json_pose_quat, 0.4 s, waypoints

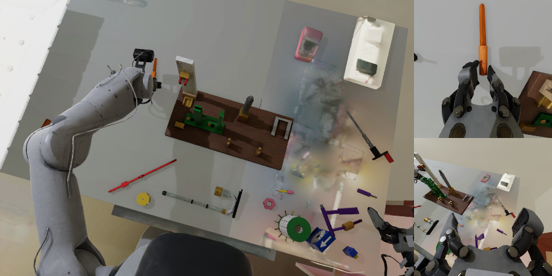R 353 -448 320, 89 37 -26, 38 -92 2, 121. L 611 324 13, 41 9 -91, 18 -98 -1, 17. Camera 242 4 1031, 21 6 -98, 26 -97 0
{"right": {"position": [0.353, -0.448, 0.320], "rotation": [0.111, -0.778, -0.162, -0.597], "gripper": 0.121}, "left": {"position": [0.611, 0.324, 0.013], "rotation": [0.026, -0.973, -0.088, -0.211], "gripper": 0.017}}

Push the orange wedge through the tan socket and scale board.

{"left": {"position": [0.610, 0.325, 0.037], "rotation": [0.026, -0.973, -0.086, -0.210], "gripper": 0.000}}
